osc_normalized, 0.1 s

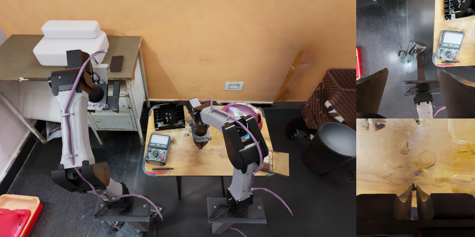R 264 -91 35, 7 3 -100, 13 -99 -2, 7. L 273 269 312, 48 -1 -88, -3 -100 -1, 87. Camera -178 -24 905, 57 4 -82, 2 -100 -3

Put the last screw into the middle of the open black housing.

[0.036, 0.033, 0.021, 0.016, -0.017, 0.008, 1.00, 0.000, 0.000, 0.000, 0.000, 0.000, 0.000, -1.00]
